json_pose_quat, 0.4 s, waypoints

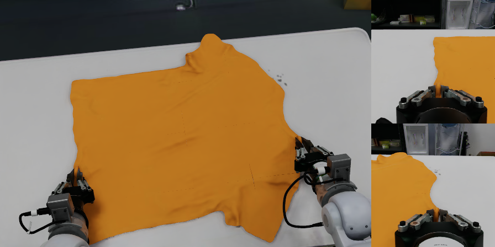R 601 -357 18, 85 2 -53, 3 -100 0, 12. L 585 187 17, 84 2 -54, 2 -100 0, 10. Camera 99 -14 1076, 48 -6 -87, -12 -99 0
{"right": {"position": [0.601, -0.357, 0.018], "rotation": [0.008, -0.875, -0.010, -0.484], "gripper": 0.012}, "left": {"position": [0.585, 0.187, 0.017], "rotation": [0.004, -0.876, -0.012, -0.482], "gripper": 0.010}}

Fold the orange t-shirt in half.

{"right": {"position": [0.593, -0.361, 0.036], "rotation": [0.007, -0.874, -0.011, -0.486], "gripper": 0.000}, "left": {"position": [0.577, 0.192, 0.037], "rotation": [0.004, -0.874, -0.013, -0.485], "gripper": 0.000}}
